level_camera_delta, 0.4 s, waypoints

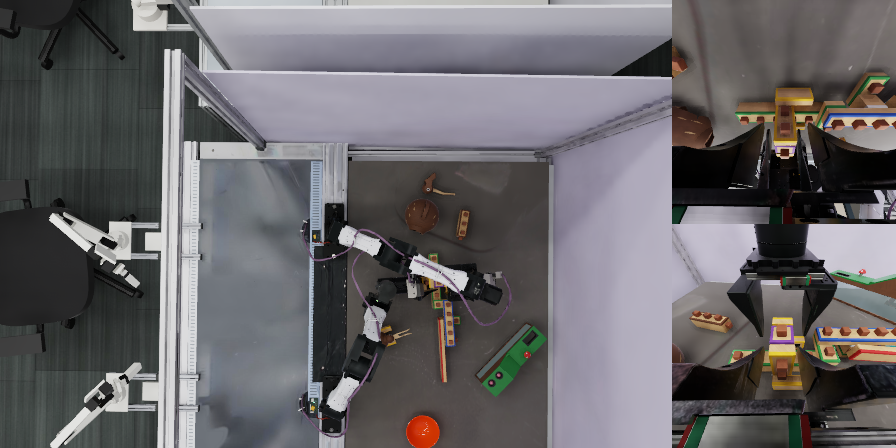R 285 1937 -157, 100 1 8, 8 -1 -100, 52. L 334 1931 -156, 2 100 -1, 9 -1 -100, 67. Camera 2009, -3 100 2, 100 3 0

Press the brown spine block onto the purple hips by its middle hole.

R504496500501501500501 L500502499500500500501
